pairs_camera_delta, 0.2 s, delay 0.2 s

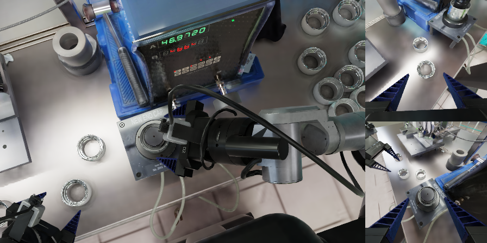R -42 35 760, -77 -1 64, 17 -97 19, 95. L -290 197 807, 30 -46 84, 89 44 -8, 94. Camera 926, 0 -20 -98

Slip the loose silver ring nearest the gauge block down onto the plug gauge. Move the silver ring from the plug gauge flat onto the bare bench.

R: position x=+5 y=+0 z=-10 rotation rx=+0.0 ry=-0.5 rz=-1.3 grip=+1 | L: position x=+0 y=+1 z=+0 grip=+2
